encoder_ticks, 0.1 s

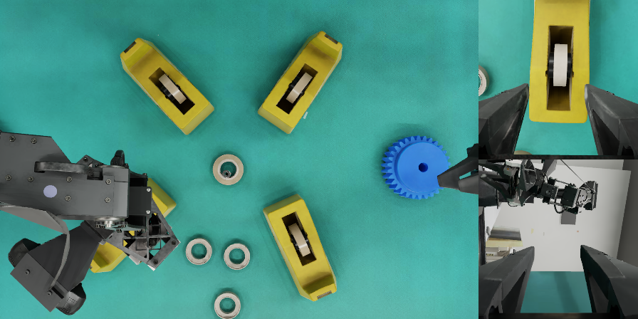R joints -40 -48 86 -60 -68 -52, -12 -227 235, -25 96 13, -7 -15 99, 36. L joints -4 2 24 -14 74 133, -70 166 112, -22 19 -96, 68 74 -1, 42. Camera -1 13 722, 2 0 -100, 1 -100 0
1594,1506,3023,1362,1273,1451,36,1998,2072,2319,1890,2891,3565,42

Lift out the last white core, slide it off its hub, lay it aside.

1596,1524,3022,1369,1276,1445,37,1994,2075,2354,1889,2856,3579,42
